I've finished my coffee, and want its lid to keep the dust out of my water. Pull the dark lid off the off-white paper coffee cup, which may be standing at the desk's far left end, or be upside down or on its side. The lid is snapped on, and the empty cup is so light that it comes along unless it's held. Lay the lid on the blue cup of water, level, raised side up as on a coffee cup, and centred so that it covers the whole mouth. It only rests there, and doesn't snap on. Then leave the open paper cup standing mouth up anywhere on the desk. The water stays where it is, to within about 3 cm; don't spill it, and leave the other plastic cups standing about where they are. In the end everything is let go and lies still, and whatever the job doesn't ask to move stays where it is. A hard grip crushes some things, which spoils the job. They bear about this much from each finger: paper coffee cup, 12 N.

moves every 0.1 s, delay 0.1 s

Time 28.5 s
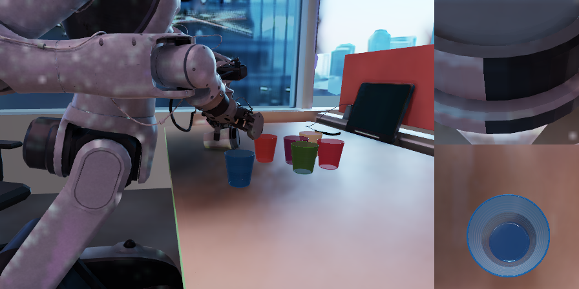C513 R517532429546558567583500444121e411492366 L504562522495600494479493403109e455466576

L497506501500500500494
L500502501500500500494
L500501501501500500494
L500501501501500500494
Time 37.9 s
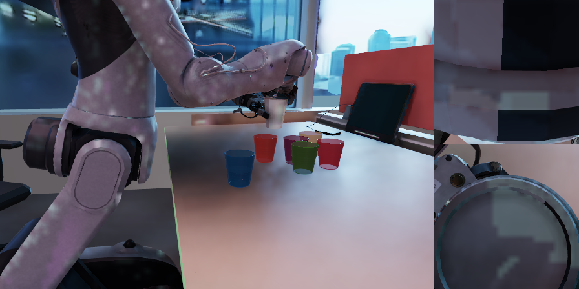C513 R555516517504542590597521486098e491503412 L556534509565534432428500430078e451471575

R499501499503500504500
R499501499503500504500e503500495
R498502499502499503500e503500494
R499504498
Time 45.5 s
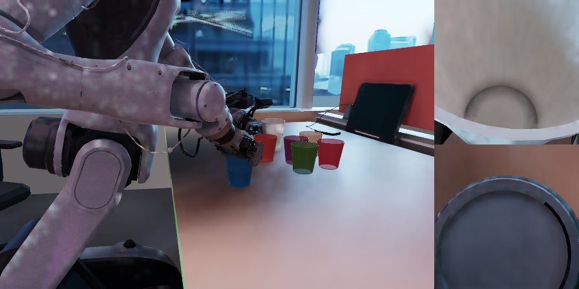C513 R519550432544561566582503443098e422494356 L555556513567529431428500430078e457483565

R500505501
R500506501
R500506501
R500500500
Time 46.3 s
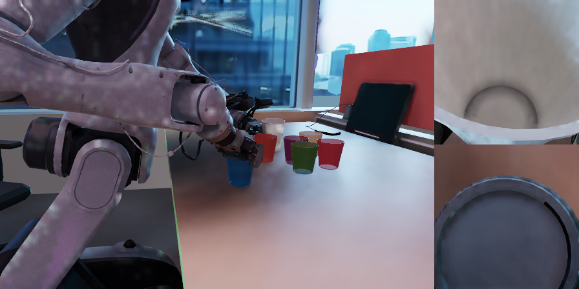C513 R520550433544560567582503443098e422494356 L555556513567529431428500430078e457483565

hold
R500501500500500500514 L500500500500500500520
R500501500500500500513 L500500500500500500520
R500500500500500500509 L500500500500500500513
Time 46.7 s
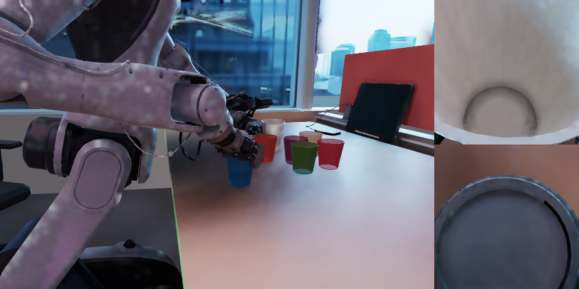C513 R520551432544560567582503443110e422494356 L555556513567529431428500430095e457483565

hold
hold
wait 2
R499492499 L495497506500500500509
R498484497 L489494512500500500509
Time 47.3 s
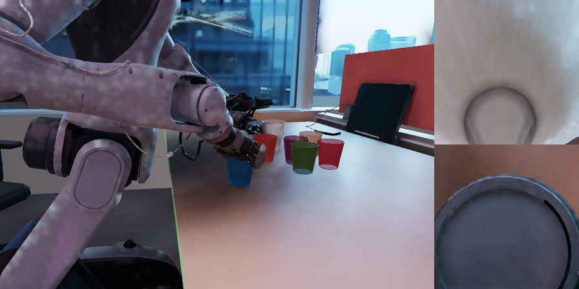C513 R520550433544560567582503443110e422494356 L555555513566528431428500431100e455482566

R498473494500500500507 L481488523500499500518
R497466492500500500507 L475482528500499500514
R498471494499500499507 L476476529500499500511
R499480495 L479472526500500500505
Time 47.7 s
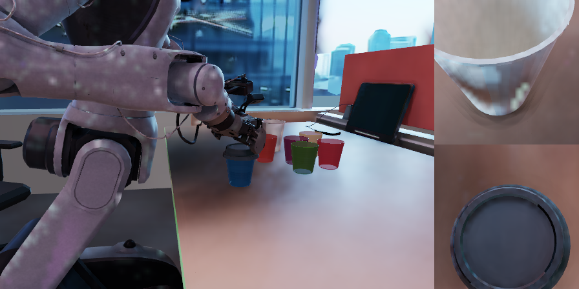C513 R518538431544560567582503443118e420491354 L546549522567529431428500430118e448476573

R500490497 L485477518
R501496498 L491483513
L496491506
L500496504
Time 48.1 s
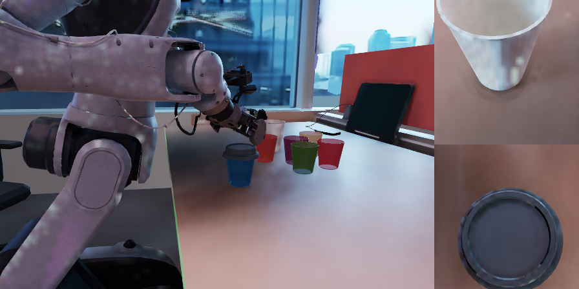C513 R518536430544560567582503443119e419490353 L541543527566529431428500431120e443470578

L501498501
L501498501
L501498502
L501499502
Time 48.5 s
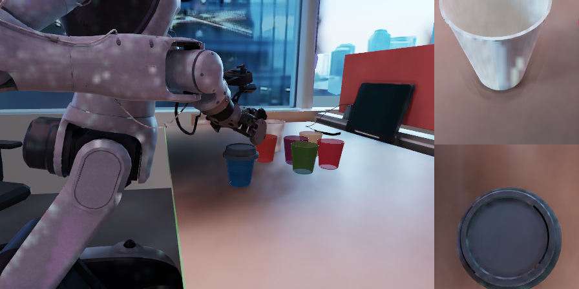C513 R518536430544560567582503443119e419490353 L541542527566529431428500431120e443469578

hold
hold
hold
hold
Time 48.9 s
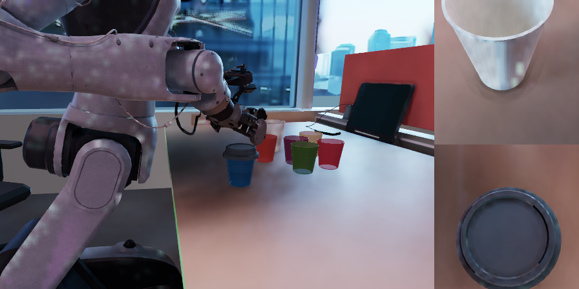C513 R518536430544560567582503443119e419490353 L541542527566529431428500431120e443469578

hold
hold
hold
hold
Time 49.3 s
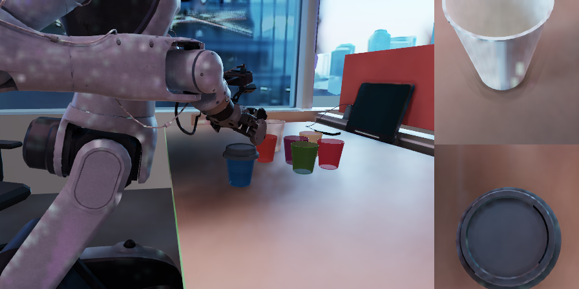C513 R518536430544560567582503443119e419490353 L541542527566529431428500431120e443469578

hold
hold
hold
hold
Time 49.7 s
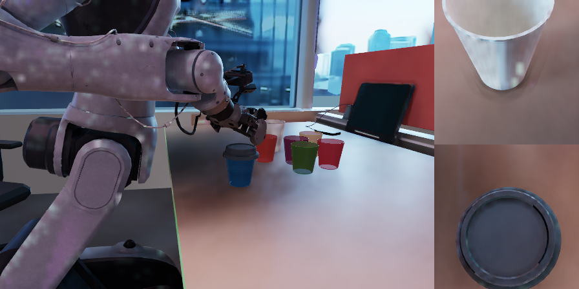C513 R518536430544560567582503443119e419490353 L541542528566529431428500431120e443469578

done
